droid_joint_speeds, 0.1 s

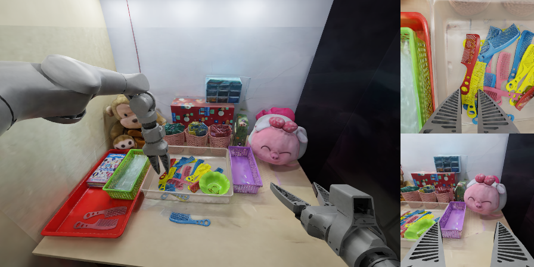R joints -143 5 8 -167 4 -24 8, 216 -256 205, 94 1 -35, 1 -100 0, 119. L joints -26 19 133 -38 -145 72 11, 424 206 53, -4 -10 -99, -9 -99 10, 35. Base. Camera -116 24 608, 84 1 -54, 1 -100 0

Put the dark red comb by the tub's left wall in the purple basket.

[0.00, 0.00, 0.00, 0.00, 0.00, 0.00, 0.00, 0.01, 0.04, -0.03, -0.07, 0.16, 0.86, 0.01, -0.97, 0.71, 0.000, 0.000, 0.00]
